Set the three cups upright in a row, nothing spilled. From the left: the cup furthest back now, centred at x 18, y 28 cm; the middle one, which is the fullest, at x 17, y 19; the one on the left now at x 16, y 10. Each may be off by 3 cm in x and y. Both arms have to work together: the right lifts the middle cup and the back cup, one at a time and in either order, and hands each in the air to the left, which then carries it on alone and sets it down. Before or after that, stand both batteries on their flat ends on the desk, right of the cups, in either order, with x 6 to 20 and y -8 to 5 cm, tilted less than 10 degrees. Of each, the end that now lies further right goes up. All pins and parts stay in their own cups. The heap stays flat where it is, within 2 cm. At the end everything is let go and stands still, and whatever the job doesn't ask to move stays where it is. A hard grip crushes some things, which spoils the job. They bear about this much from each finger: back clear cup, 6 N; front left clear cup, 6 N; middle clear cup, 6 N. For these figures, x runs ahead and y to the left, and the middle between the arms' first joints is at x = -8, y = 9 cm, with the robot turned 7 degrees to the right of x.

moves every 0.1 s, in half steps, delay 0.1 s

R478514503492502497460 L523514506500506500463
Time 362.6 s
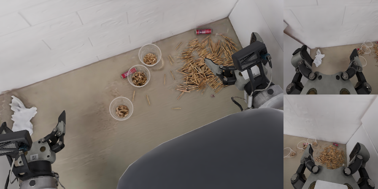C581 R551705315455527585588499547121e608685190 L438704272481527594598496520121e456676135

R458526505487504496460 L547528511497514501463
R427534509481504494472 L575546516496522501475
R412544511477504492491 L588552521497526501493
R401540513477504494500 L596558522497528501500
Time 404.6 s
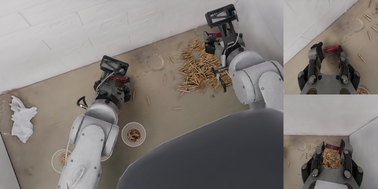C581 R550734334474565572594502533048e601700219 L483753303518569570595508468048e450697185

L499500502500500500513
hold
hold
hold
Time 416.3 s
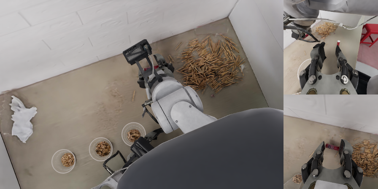C581 R500746312476577560587489548048e576703223 L511732259563524574576498435030e415675177

R429530487496494494500 L391476478497484503500e459428446
R458532494 L389484478497484503500
R486530497 L411496483497488503500
R495520496 L431504485497490501500
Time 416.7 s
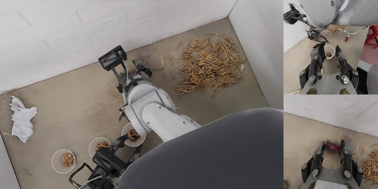C581 R491753310477578557585488551047e568703226 L490728256555526579583499444030e407662169

R498508499500500500515 L465502492
R501506498498500499515 L487504496
R501506498498500499511
R501506496
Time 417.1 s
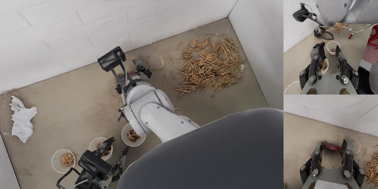C581 R490753310476578558585488551061e568703227 L486728255553526581584498445030e406659167

R501506496
R501506496
R501506496
R503476492
R506446489
R535428508504502506494 L511506523502494507507
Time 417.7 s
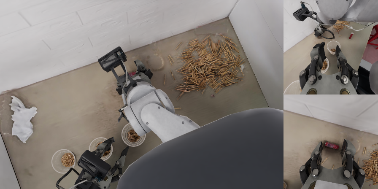C581 R491749309477579556585488551062e570703226 L485729255553527581584498446030e407660168

R568430525508506509494 L523512546502488513507
R601458540508510509488 L540514570502482520500
R608476549509510509488 L545518587501476523500
R618488552508512507492 L551520582496478524500
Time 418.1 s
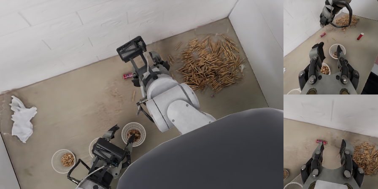C581 R507739315474575561588493546048e579703223 L490733267536534587590512458037e413671173

R616486551508512509500 L549524575490480524500
R616484551509510509500 L542526563484486524500e563566557
R616484551509510509500 L539526553480492523500e559554558
R616486549508512507500 L526524542474496521500
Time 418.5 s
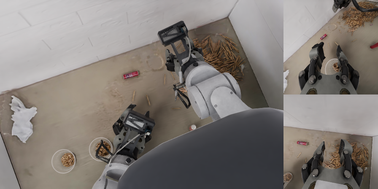C581 R529737325472569567592498540046e592702221 L498740279518551584591525466037e424684184

R616484549508512507500 L520520534472502520500
R594486540508510507500 L512516527473508518500
R575490534507508504500 L507516523473512516500
R539494517 L497514520473516516500
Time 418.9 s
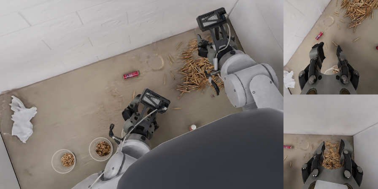C581 R548734333473565572594502534046e600701219 L501745283514571569585528455037e429687197

R517496506 L496510520473516516500
L491506522475518517500
L492504523477520518500
R499496502 L486504523477520518500
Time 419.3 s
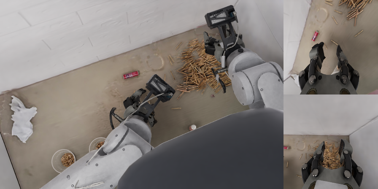C581 R550735334474565572594501533046e601700218 L499747285513585551574527438037e430685208

R499496502 L489502522478520516500
L485500525479520518500
L487498525479522518500
L489496528481522519500
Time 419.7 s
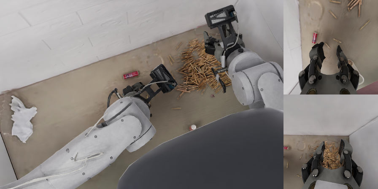C581 R550734334474564572594501533046e601700218 L497748288509594533559522422037e433682219

L486494529482522522500
L487492532482522523500
L489490534483522526500
L491484539485518527500e544450578
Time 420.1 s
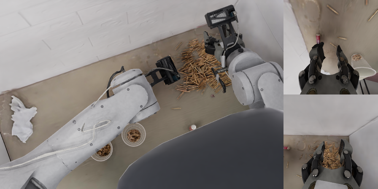C581 R550734334474564572594501533046e601700218 L494747294497598519541518411037e440676232

L495480540486516529500e551442580
L494480551491514535500
L499486552492508537500
L503516537495504522500e572464543
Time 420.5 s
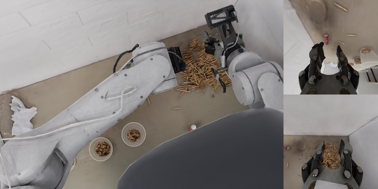C581 R550734334474564572594501533046e601700218 L494744302477597509529516406037e451668244

L498538525499502508500
L489530509
L497510501
hold
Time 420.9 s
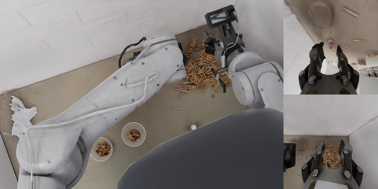C581 R550734334474564572594501533046e601700218 L494749305474596509528517405037e458665248

hold
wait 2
L499508504500500500494
L499518508500500500494
L498522506499500502488
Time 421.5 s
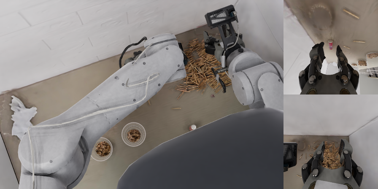C581 R550734334474564572594501533046e601700218 L494751306474596510528517405032e460665248

L498520506499500502489
L499514504500500500488e508486509
L499510502500500500493e503484511
L494502506
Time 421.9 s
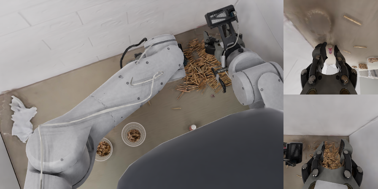C581 R550734334474564572594501533046e601700218 L494754306473596509527516405017e462665249

L497504503
L499502504502500501494
L499500502502500501494
L500500500500500500491
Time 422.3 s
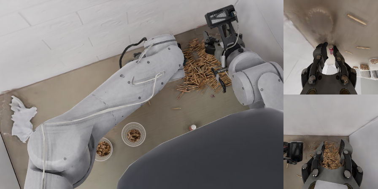C581 R550734334474564572594501533046e601700218 L493755307473596510527518405013e463664249

L500500500500500500492
L500500500500498500493
L500500500500498500495
L500500500500500500495
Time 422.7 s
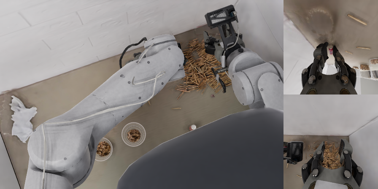C581 R550734334474564572594501533046e601700218 L493755307473596510527518405012e462664249

L501484496500500500504
L502470494
L501464498
L498464499e480466516
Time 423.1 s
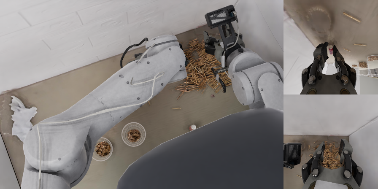C581 R550734334474564572594501533046e601700218 L494751305473596510527517405013e461663250

L499478502e487470515
L493490508
L495498503
hold
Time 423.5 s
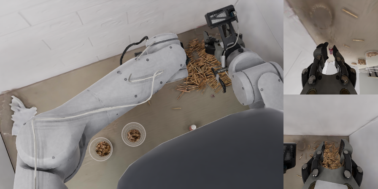C581 R550734334474564572594501533046e601700218 L494748305473596510527517405013e459659251

hold
hold
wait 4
L506500496509500492500
L513500492515500486500
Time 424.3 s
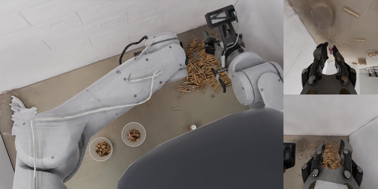C581 R550734334474564572594501533046e601700218 L494748306475596513528520406013e456660250

L517498480523498482500
L526498473528496478500
L531500458527494475500e436502477
L531500451525490475500e445506475
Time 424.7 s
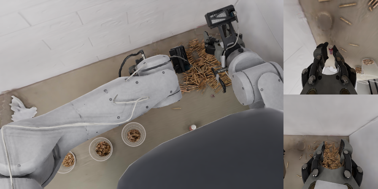C581 R550734334474564572594501533046e601700218 L499747301489594531537533413013e444661246

L532496449525488477500
L535498444523484476500
L539498439518480477500
L539498439516478478500
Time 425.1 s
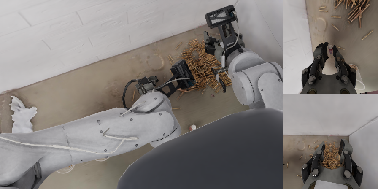C581 R550734334474564572594501533046e601700218 L506746291499588548555540427013e437665241

L540496444515476475500
L537498445511476474500
L537496451509476473500
L537496458509476472500
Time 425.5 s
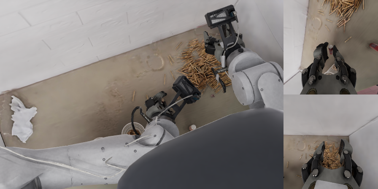C581 R550734334474564572594501533046e601700218 L513744282504582557574535443013e436673233

L537496466508480469500e501564427
L535496472506482468500e501570410
L530498479506482464500
L528498484506488462500
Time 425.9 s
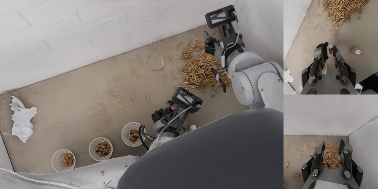C581 R550734334474564572594501533046e601700218 L521743277516575565588520456013e435683219

L519500487508496463500e487538394
L515500488512502464500e485532387
L506506481513506466500
L506506477515512469500
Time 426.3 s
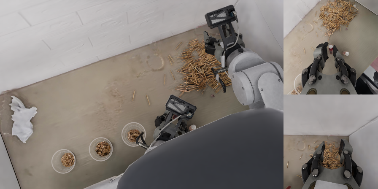C581 R550734334474564572594501533046e601700218 L526742275536561571589500455013e432688201

L500508468517516474500
L496508463520520479500
L494510454522522484500
L496512450523522487500
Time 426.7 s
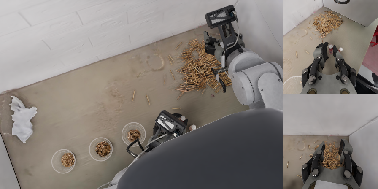C581 R550734334474564572594501533046e601700218 L526741269556540572580493441013e426686191

L498514442523524489500
L496514442522524491500
L495532458514516496500
L497548476506508500500
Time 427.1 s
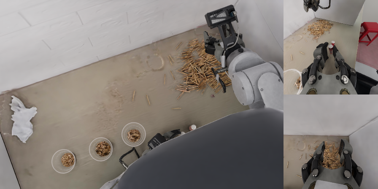C581 R550734334474564572594501533046e601700218 L525744259570525567570498429013e424684187

L502536488e520514492
L504524495e516512491
L502510501
L502504501
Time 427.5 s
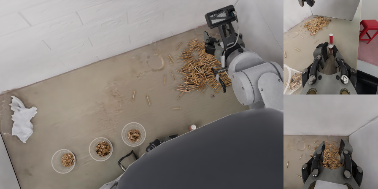C581 R550734334474564572594501533046e601700218 L525749258571524567569499427013e425686186

L503502499501500498519
L503502499501500498519
L503502499500500500513
hold
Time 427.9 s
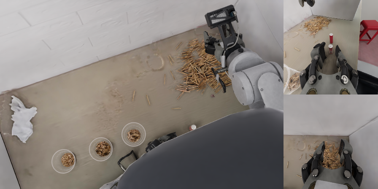C581 R550734334474564572594501533046e601700218 L525749258571524567569499427030e425686186

hold
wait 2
L491488491
L481476481
L477452480
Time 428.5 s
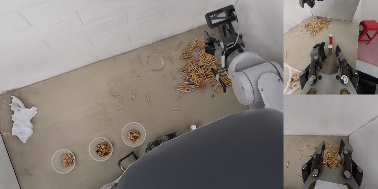C581 R550734334474564572594501533046e601700218 L524747256571523567569499428030e423684184

L482434484
L492434491
L496446499
L498470499
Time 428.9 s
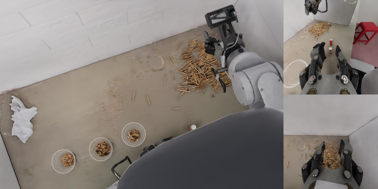C581 R550734334474564572594501533046e601700218 L522735254571524567569499427030e418679182

L497490501
L496502501
hold
hold
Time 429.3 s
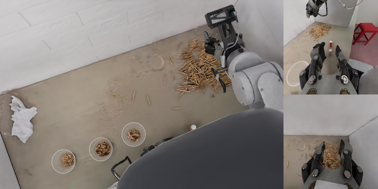C581 R550734334474564572594501533046e601700218 L522734254571523567569499427030e417678181

hold
hold
hold
hold
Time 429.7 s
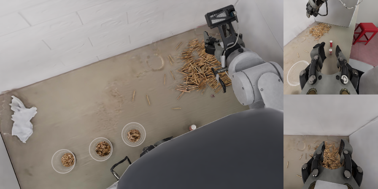C581 R550734334474564572594501533046e601700218 L522734254571523567569499427030e417678181

hold
hold
hold
hold
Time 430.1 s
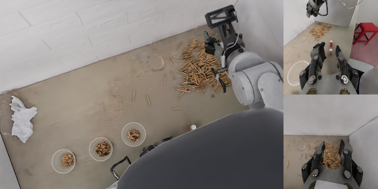C581 R550734334474564572594501533046e601700218 L522734254571523567569499428030e417678181

hold
hold
hold
hold
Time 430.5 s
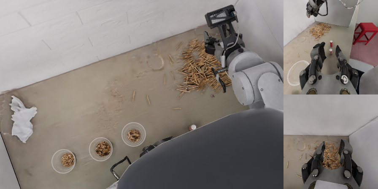C581 R550734334474564572594501533046e601700218 L522734254571523567569499427030e417678181

done
